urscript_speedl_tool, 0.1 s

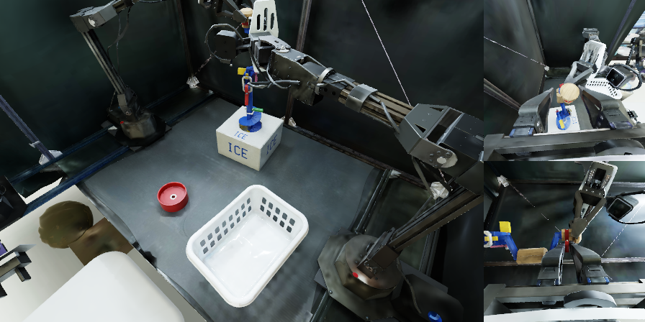R 33 193 662, -21 -2 98, -1 -100 -2, 7. L 20 179 676, 75 33 -57, -60 -1 -80, 51. Camera 654, 0 73 68, 100 0 0

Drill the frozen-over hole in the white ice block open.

speedl(in_tool([0.000, 0.000, 0.000, 0.00, 0.00, 0.00]), a=5) # right
rq_move(255) # right
speedl(in_tool([-0.025, 0.003, 0.009, -0.01, -0.05, 0.01]), a=5) # left
rq_move(39) # left
